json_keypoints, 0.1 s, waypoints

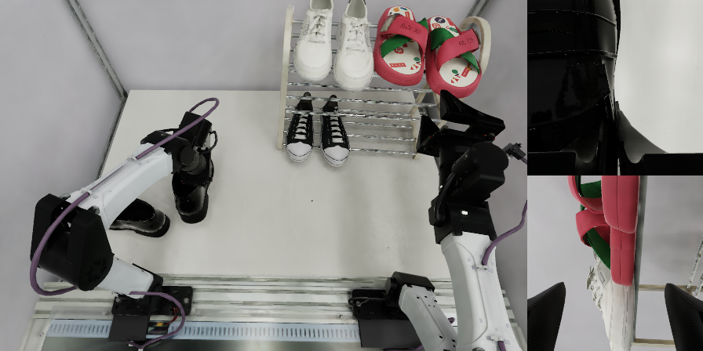R 334 -341 377, 97 -25 5, 5 1 -100, 76. L 296 194 123, 38 -4 -92, -3 -100 3, 4. Camera -119 15 861, 51 1 -86, 2 -100 -1
{"right": {"points": [218.1, -311.5, 371.0, 331.6, -342.0, 424.6, 336.7, -341.0, 329.2]}, "left": {"points": [249.4, 199.7, 233.5, 295.1, 182.1, 123.3, 296.0, 206.6, 122.5]}}

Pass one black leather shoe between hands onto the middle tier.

{"right": {"points": [207.7, -296.0, 347.7, 328.9, -292.1, 393.0, 326.4, -295.7, 296.1]}, "left": {"points": [226.4, 202.0, 256.4, 278.6, 168.3, 153.2, 285.3, 187.1, 152.4]}}
